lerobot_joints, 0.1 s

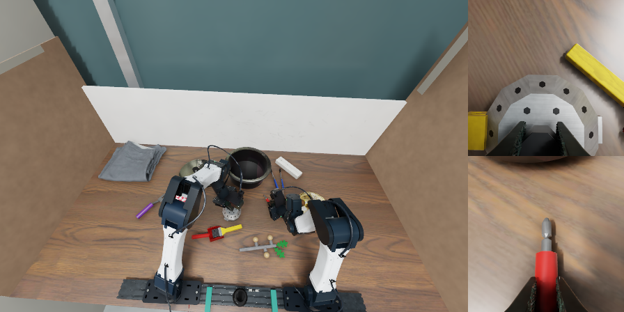R joints 9 112 31 42 -18 -14, 388 -137 13, 69 42 -59, 52 -85 0, 13. L joints -19 122 89 -64 30 104, 325 54 69, -26 -44 -86, -86 51 0, 20. Camera -84 45 882, 67 1 -74, 5 -100 2
{"right_j1.pos": 9.1, "right_j2.pos": 111.9, "right_j3.pos": 31.2, "right_j4.pos": 42.5, "right_j5.pos": -18.2, "right_j6.pos": -13.6, "right_grip.pos": 14, "left_j1.pos": -19.5, "left_j2.pos": 121.7, "left_j3.pos": 88.9, "left_j4.pos": -64.2, "left_j5.pos": 29.6, "left_j6.pos": 104.0, "left_grip.pos": 22}

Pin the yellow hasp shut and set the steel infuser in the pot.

{"right_j1.pos": 9.1, "right_j2.pos": 111.2, "right_j3.pos": 31.3, "right_j4.pos": 42.0, "right_j5.pos": -18.4, "right_j6.pos": -13.7, "right_grip.pos": 2, "left_j1.pos": -19.5, "left_j2.pos": 121.7, "left_j3.pos": 88.9, "left_j4.pos": -64.2, "left_j5.pos": 29.6, "left_j6.pos": 104.0, "left_grip.pos": 9}
